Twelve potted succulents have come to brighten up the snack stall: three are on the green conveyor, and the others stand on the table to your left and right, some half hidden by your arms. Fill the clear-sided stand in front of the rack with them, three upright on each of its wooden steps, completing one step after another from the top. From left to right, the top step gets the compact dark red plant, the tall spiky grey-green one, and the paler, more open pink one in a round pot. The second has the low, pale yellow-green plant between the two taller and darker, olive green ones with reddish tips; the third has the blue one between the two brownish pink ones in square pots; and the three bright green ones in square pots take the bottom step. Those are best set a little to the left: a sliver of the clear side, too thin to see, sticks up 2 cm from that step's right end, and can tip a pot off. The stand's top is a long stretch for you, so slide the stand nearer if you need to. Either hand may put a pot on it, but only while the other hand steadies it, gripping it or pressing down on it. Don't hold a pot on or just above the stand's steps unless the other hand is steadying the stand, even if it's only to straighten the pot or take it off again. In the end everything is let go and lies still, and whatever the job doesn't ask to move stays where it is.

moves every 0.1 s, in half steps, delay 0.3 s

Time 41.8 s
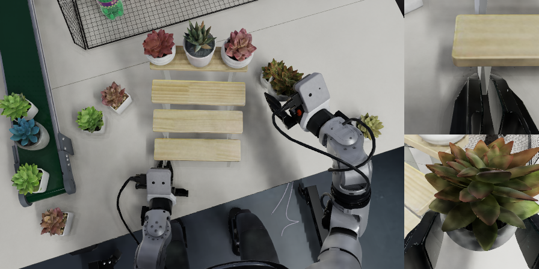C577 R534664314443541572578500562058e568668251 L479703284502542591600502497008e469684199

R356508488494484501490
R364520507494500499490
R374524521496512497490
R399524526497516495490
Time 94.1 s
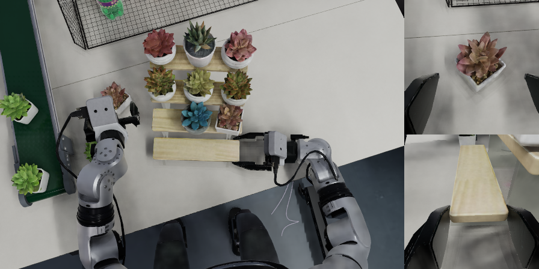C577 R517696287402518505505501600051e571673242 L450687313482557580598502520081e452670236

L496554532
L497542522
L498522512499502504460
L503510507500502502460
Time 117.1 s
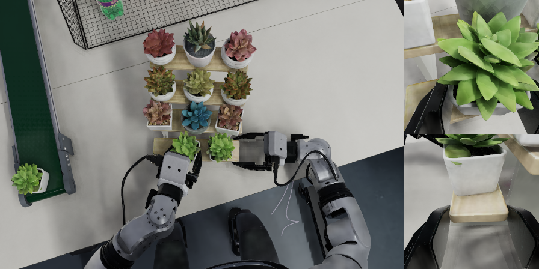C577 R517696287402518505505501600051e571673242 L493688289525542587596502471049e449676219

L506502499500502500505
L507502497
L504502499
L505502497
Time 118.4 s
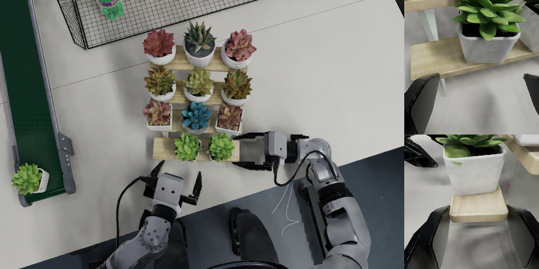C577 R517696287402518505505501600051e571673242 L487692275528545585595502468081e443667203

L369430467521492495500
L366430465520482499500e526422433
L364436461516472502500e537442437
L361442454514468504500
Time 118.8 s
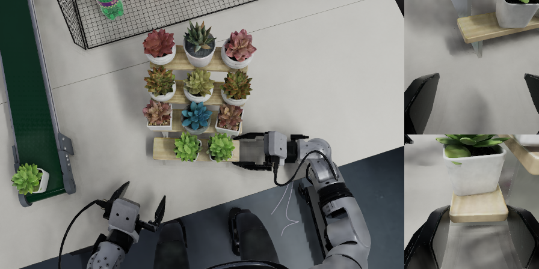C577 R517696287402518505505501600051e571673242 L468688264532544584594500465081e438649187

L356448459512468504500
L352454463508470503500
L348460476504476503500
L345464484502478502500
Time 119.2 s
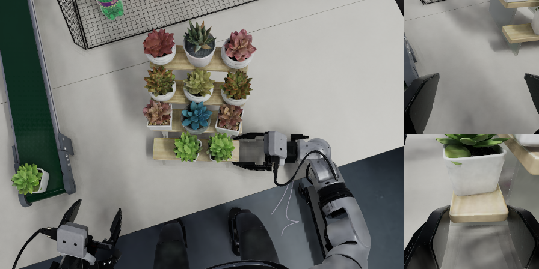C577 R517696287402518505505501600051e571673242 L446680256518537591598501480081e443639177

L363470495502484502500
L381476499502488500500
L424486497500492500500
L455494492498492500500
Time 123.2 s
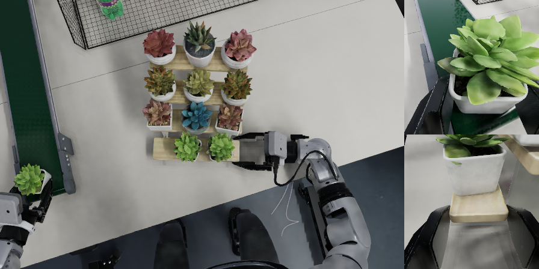C577 R517696287402518505505501600051e571673242 L416682271511541591599500488049e434645195

L627478556510514499490
L631494547508512499490
L632508535504508499490
L634516527502506498490
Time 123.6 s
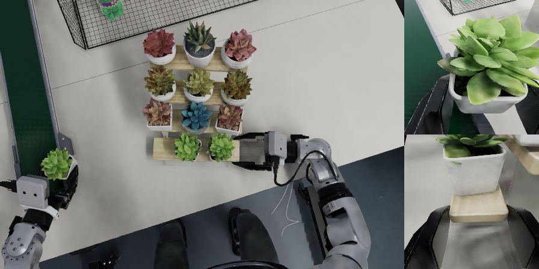C577 R517696287402518505505501600051e571673242 L432678279517539591598501481049e433642197

L629522516e505568533
L626528512e513584536
L602524506
L584516504
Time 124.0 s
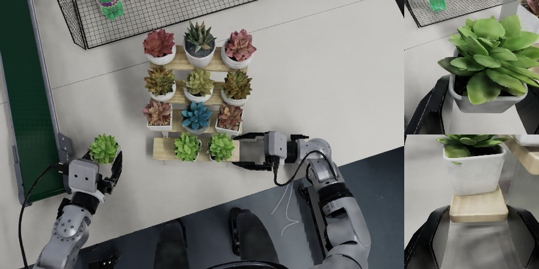C577 R517696287402518505505501600051e571673242 L455678286522536591597502476049e432646203

L546508500
L526496502
L508488503506500499490
L509482507508500497490
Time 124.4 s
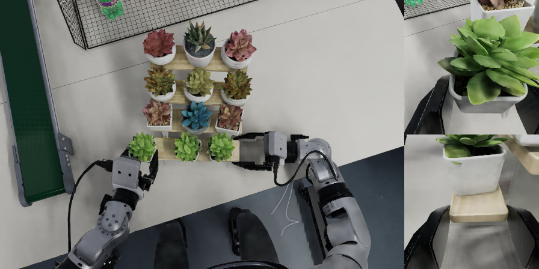C577 R517696287402518505505501600051e571673242 L471684287522538590597501476049e435658208

L509480507508500497490
L509480507508500497490
L505482505507500497490
L503488505
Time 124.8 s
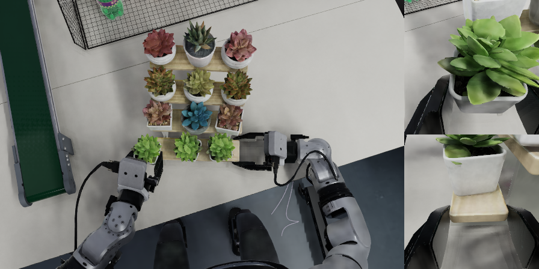C577 R517696287402518505505501600051e571673242 L472685287521539590597502476049e435659209

L501492504
L500496502
hold
hold
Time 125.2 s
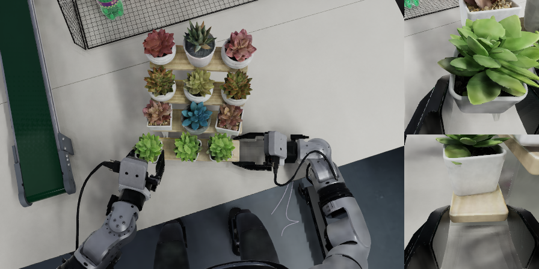C577 R517696287402518505505501600051e571673242 L473683287522537591597502476049e435659209

hold
hold
L512512504
L523522509
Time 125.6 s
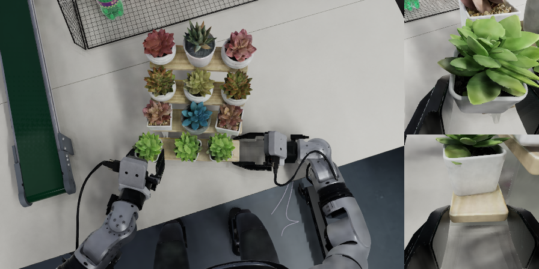C577 R517696287402518505505501600051e571673242 L473682288522536591597502476049e436660210

L527534510
L521544507
L514540504
L510534503
L504520501499502504514
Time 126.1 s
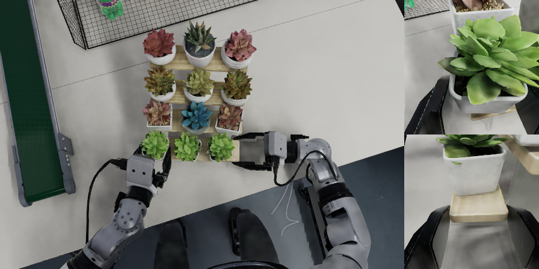C577 R517696287402518505505501600051e571673242 L477686289522535591597500477049e438664211

L504508501502502502511
L502506500500502502509
L502506498
L502506498
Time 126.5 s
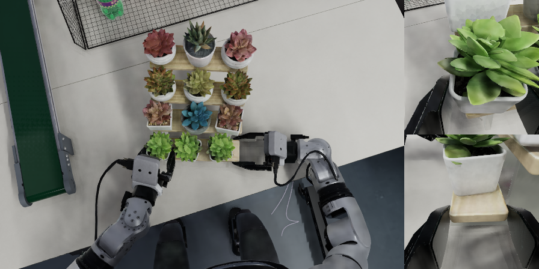C577 R517696287402518505505501600051e571673242 L478690290521535591597501477054e440667212

L504504499
L502504498
L502504498
hold
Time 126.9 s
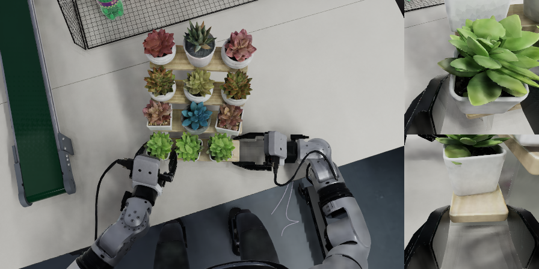C577 R517696287402518505505501600051e571673242 L478690290521535591597502477059e440667212

hold
hold
hold
hold
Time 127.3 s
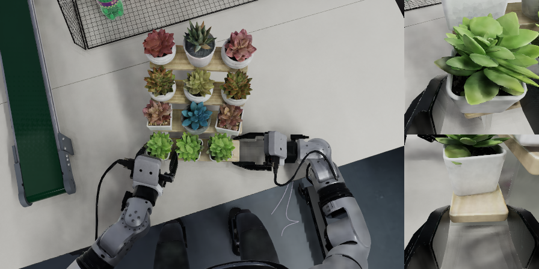C577 R517696287402518505505501600051e571673242 L478690290521536591597502477059e440667212

L493498479
L488496458
R500500500500500500517 L487486446
R500500500500500500517 L491476448506502499500
R531486496501506496514 L494466455506502499500
R559466494503510494500 L496456459506500499500
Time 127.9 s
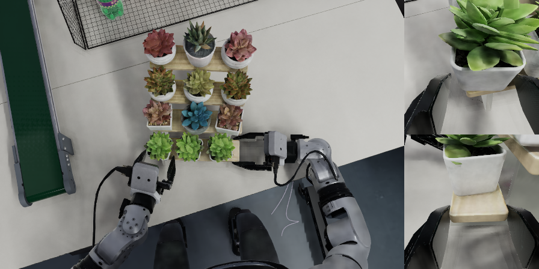C577 R517696287402518505505501600051e571672242 L477692284521538590597502477059e438665208

R570448490503518492500 L499462476507500497500
R558436492503524492500 L501476490
R529448496505516495500 L502490500
R505462505506506501500
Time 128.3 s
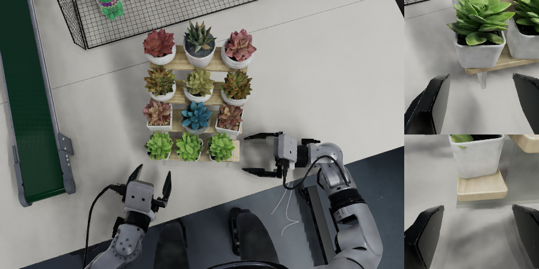C577 R525696285403524509510504599065e576670238 L475688276521537590597503476059e436658201

R495478509505502505500
R499486508506502503500
R499486506506502503500
R499488504
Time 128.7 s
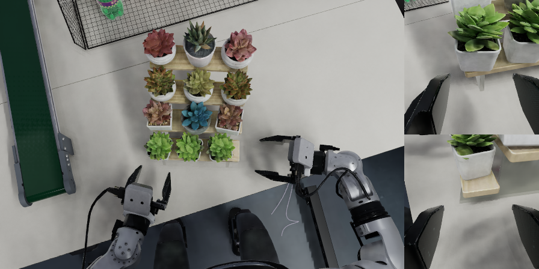C577 R530690283405528517518503598065e583666232 L475686276522535591597503476059e435657200

R501490504
R502494502
hold
hold
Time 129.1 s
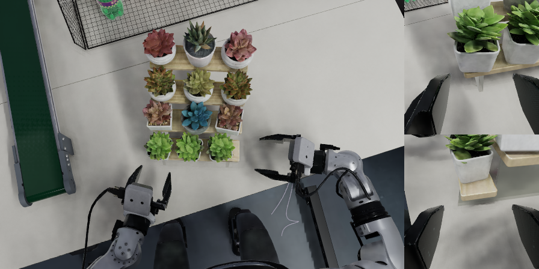C577 R530689284405527518519502598065e583666232 L475686276522535591597502476059e435657200

hold
hold
hold
hold
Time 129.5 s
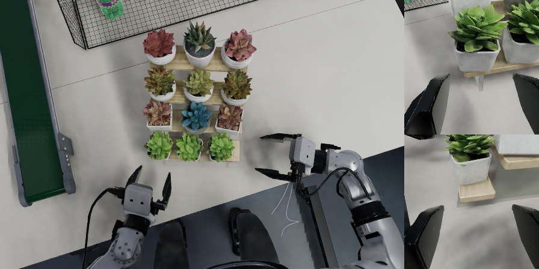C577 R530688284405527518519501598065e583666232 L475686276522535591597502476059e435657200

hold
hold
hold
hold
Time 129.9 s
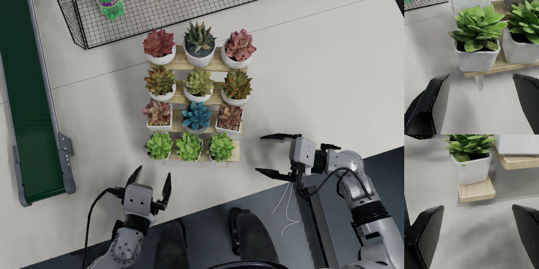C577 R530688284405527518519501598065e583665232 L475686276522535591597502476059e435657200

hold
hold
hold
hold
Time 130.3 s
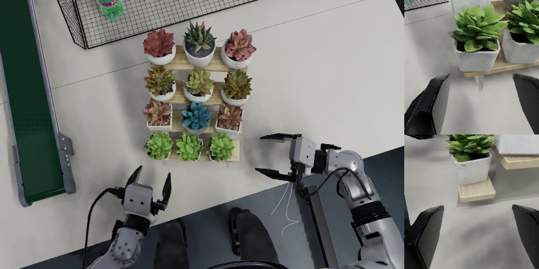C577 R530688284405527518519501598065e583665232 L475686276522535591597502476059e435657200

done
